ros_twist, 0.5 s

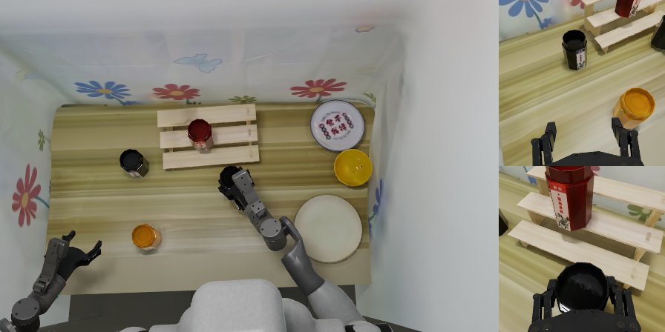R 438 42 118, 75 44 -50, 51 -86 0, 65. L 254 442 205, 75 -29 -59, -37 -93 0, 72. Camera 129 -7 1502, 24 0 -97, -3 -100 0

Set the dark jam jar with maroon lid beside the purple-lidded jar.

right_twist: {linear: {x: -0.004, y: -0.005, z: -0.015}, angular: {x: 0.00, y: 0.01, z: -0.01}}
right_gripper: {position: 0.072}
left_twist: {linear: {x: 0.000, y: 0.000, z: 0.000}, angular: {x: 0.00, y: 0.00, z: 0.00}}
left_gripper: {position: 0.072}
